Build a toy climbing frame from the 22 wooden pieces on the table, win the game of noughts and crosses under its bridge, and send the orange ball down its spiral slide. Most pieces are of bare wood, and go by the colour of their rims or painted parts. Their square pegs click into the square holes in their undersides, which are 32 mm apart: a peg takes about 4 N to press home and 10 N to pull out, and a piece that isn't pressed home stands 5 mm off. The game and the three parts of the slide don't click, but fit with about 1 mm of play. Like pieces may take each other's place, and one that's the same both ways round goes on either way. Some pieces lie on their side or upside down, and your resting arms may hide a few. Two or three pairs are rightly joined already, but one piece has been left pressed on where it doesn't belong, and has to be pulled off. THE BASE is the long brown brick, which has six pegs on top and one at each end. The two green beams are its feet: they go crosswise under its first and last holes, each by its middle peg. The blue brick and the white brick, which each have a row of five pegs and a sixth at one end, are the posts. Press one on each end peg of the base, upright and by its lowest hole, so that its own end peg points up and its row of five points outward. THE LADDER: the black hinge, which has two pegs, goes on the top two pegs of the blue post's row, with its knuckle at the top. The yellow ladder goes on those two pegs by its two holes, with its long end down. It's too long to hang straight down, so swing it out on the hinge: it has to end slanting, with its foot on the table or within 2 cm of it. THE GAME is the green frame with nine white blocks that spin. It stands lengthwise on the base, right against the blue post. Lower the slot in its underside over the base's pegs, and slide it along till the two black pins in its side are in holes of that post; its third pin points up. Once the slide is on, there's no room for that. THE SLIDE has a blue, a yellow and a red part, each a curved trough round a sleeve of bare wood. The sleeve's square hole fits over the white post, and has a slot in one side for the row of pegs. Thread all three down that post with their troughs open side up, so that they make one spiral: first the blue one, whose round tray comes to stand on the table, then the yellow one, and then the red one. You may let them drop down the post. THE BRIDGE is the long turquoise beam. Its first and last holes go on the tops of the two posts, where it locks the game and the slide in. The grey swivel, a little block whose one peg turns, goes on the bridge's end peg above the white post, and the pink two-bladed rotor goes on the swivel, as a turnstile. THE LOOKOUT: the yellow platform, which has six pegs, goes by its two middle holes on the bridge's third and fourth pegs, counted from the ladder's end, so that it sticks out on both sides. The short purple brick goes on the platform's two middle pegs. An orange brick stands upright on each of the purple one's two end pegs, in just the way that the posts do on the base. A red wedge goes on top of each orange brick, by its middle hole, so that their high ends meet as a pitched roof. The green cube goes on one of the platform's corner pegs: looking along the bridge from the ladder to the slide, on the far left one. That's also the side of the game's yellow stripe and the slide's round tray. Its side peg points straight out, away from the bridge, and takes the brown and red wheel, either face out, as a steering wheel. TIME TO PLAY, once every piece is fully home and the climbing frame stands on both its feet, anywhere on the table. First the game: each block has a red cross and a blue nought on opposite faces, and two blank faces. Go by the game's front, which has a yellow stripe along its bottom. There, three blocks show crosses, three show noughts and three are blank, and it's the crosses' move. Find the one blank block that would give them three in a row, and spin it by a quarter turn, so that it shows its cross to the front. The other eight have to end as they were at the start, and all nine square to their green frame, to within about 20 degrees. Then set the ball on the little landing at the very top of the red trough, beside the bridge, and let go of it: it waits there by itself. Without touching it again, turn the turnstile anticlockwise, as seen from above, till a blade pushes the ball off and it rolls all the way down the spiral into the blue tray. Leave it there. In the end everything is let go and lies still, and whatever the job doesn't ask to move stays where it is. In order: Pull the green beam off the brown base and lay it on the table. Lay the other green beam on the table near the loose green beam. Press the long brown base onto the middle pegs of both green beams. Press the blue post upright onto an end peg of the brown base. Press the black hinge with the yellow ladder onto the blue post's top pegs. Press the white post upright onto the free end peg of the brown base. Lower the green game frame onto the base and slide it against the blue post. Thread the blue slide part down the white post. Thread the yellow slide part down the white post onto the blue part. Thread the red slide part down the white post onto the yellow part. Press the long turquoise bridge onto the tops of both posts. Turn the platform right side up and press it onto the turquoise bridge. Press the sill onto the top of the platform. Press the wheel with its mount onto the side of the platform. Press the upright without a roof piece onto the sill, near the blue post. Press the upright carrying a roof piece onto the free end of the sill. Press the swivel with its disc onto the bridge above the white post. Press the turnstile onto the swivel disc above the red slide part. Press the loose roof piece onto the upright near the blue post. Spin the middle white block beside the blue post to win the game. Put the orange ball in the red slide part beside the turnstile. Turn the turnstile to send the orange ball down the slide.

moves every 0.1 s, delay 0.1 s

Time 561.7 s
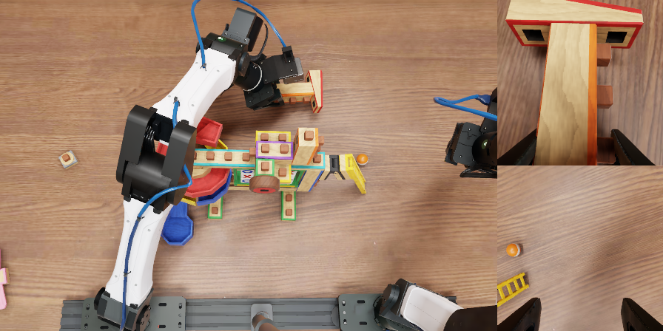C572 R594674312509596528595500469053 L517711358559580505516494401043

L535498489504518488490
L530502488503515489490
L524502491503513490490
L521504491502511490490
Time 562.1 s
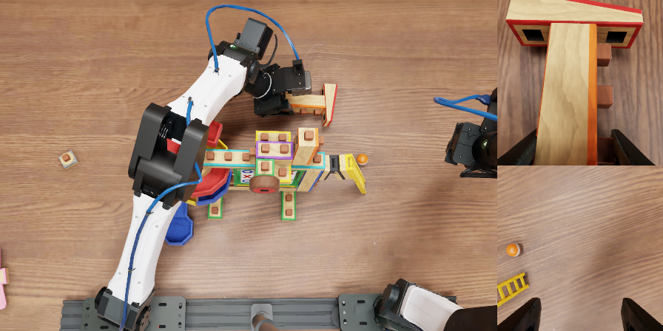C572 R594674312509596528595500469053 L524716355565576498501496400043

L518506489500510492490
L517503489499508493490
L515501491499506494490
L513500495500505494490
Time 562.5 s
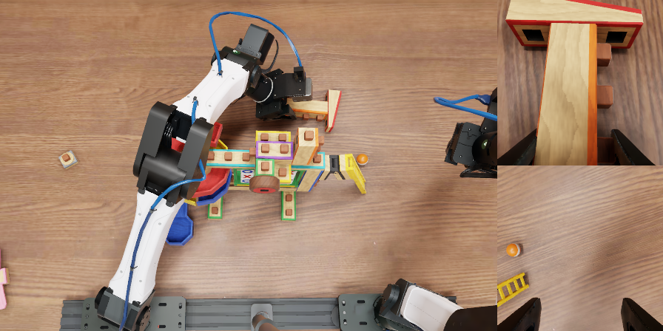C572 R594674312509596528595500469053 L526721354567574495495497400043

L511501496500504494490
L510502496500503495490
L509503496499503495490
L508504495498502496490
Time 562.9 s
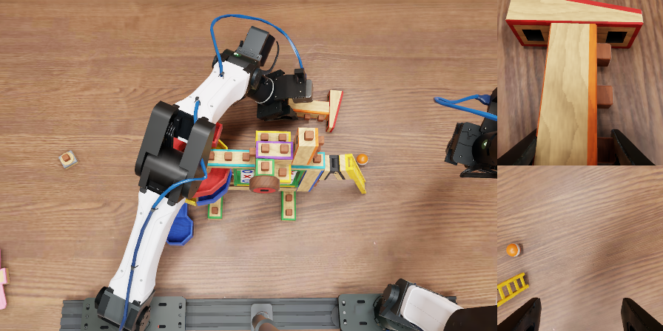C572 R594674312509596528595500469053 L527722355568573496494500400043

L507503494498502496490
L507502494498502497490
L506502493497502498490
L506502493497502499490
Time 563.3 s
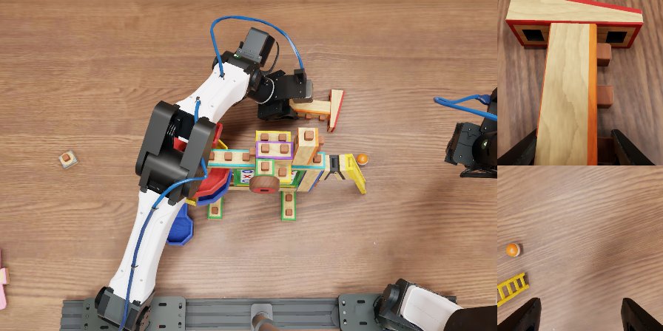C572 R594674312509596528595500469053 L528722355570571496493501400043

L506501493497502498490
L505501493497502498490
L504501494497502499490
L504500495
